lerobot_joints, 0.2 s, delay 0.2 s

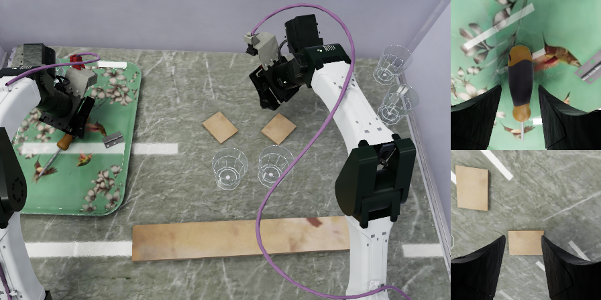R joints 12 134 125 -53 -19 -30, 522 -151 104, 37 41 -83, 74 -67 -1, 49. L joints 5 128 101 -47 10 30, 464 340 23, 28 -14 -95, -44 -90 1, 50. Camera -5 3 856, 45 -5 -89, -1 -100 6
{"right_j1.pos": 11.9, "right_j2.pos": 134.0, "right_j3.pos": 125.4, "right_j4.pos": -52.9, "right_j5.pos": -18.7, "right_j6.pos": -30.2, "right_grip.pos": 57, "left_j1.pos": 4.8, "left_j2.pos": 128.3, "left_j3.pos": 100.7, "left_j4.pos": -46.5, "left_j5.pos": 10.2, "left_j6.pos": 30.0, "left_grip.pos": 58}

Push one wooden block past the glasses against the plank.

{"right_j1.pos": 11.9, "right_j2.pos": 134.0, "right_j3.pos": 125.4, "right_j4.pos": -52.9, "right_j5.pos": -18.8, "right_j6.pos": -30.2, "right_grip.pos": 57, "left_j1.pos": 5.0, "left_j2.pos": 128.5, "left_j3.pos": 100.5, "left_j4.pos": -45.5, "left_j5.pos": 11.2, "left_j6.pos": 29.9, "left_grip.pos": 58}
